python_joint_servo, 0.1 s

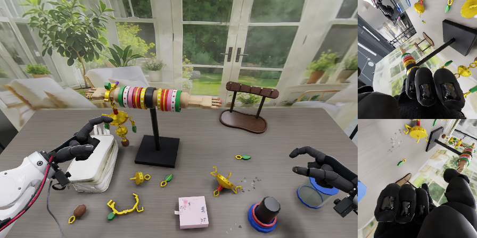R joints -134 -9 93 -97 29 -26 -14, 411 -352 202, 28 93 -23, -90 34 26, 51, tips -32 -118 209, -18 -179 205, -10 -117 108, 4 -115 106, 15 -113 96. L joints 97 -51 -90 -92 -9 -27 -28, 436 199 258, -11 -99 4, 99 -11 -8, 93, tips -66 102 194, -46 217 193, -8 129 111, 4 125 96, 20 119 86. Camera 87 -21 690, 73 2 -68, 2 -100 -1
right.servo_j([-2.341, -0.162, 1.615, -1.691, 0.508, -0.458, -0.236])
right.gripper.move(0.051)
right.move_thumb(-0.032, -0.118, 0.209)
right.move_index(-0.018, -0.179, 0.205)
right.move_middle(-0.010, -0.117, 0.108)
right.move_ring(0.004, -0.115, 0.106)
right.move_little(0.015, -0.113, 0.096)
left.servo_j([1.695, -0.899, -1.572, -1.609, -0.159, -0.470, -0.483])
left.gripper.move(0.093)
left.move_thumb(-0.066, 0.102, 0.194)
left.move_index(-0.046, 0.217, 0.193)
left.move_middle(-0.008, 0.129, 0.111)
left.move_ring(0.004, 0.125, 0.096)
left.move_little(0.020, 0.119, 0.086)

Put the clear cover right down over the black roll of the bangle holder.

right.servo_j([-2.491, -0.161, 1.780, -1.650, 0.427, -0.464, -0.206])
right.gripper.move(0.042)
right.move_thumb(-0.027, -0.122, 0.209)
right.move_index(-0.014, -0.173, 0.204)
left.move_ring(0.004, 0.125, 0.097)
